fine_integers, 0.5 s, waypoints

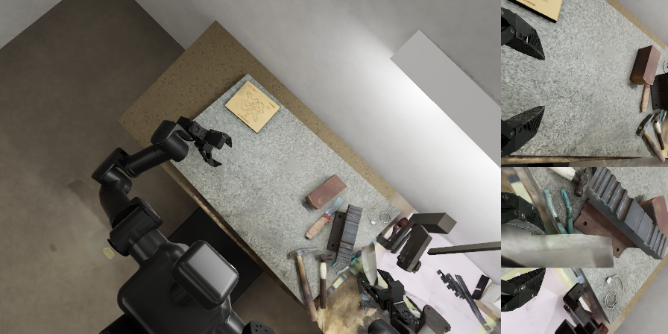R 468 -507 52, 30 47 -83, 85 -53 1, 57. L 380 260 130, 17 -55 -82, -96 -29 0, 78. Camera 257 18 1407, 12 11 -99, 71 -71 1
46795,-50700,5220,-24160,-13419,-7453,5738,37955,26045,13003,21693,-16091,6845,7759

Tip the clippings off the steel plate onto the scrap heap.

46161,-51644,10725,-25177,-13927,-5654,4014,37959,26047,13007,21696,-16095,6850,7846
